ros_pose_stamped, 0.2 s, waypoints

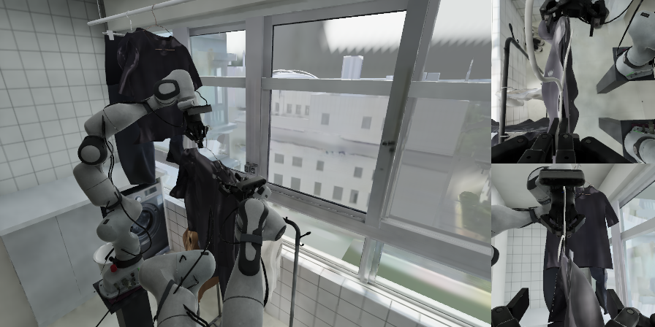R 340 -129 1664, 16 94 31, 99 -15 -4, 88. L 350 56 1765, -2 -36 -93, -100 6 0, 5. Camera -344 -856 2104, 69 63 -36, 67 -74 0
right_pose: {position: {x: 0.3396, y: -0.1293, z: 1.6639}, orientation: {x: -0.458, y: -0.369, z: -0.606, w: 0.536}}
right_gripper: {position: 0.0883}
left_pose: {position: {x: 0.3501, y: 0.0557, z: 1.7649}, orientation: {x: 0.673, y: -0.717, z: 0.125, w: 0.131}}
left_gripper: {position: 0.0050}

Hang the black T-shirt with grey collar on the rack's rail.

right_pose: {position: {x: 0.3384, y: -0.1285, z: 1.6630}, orientation: {x: -0.458, y: -0.369, z: -0.606, w: 0.536}}
right_gripper: {position: 0.0881}
left_pose: {position: {x: 0.3493, y: 0.0558, z: 1.7653}, orientation: {x: 0.670, y: -0.720, z: 0.125, w: 0.132}}
left_gripper: {position: 0.0003}
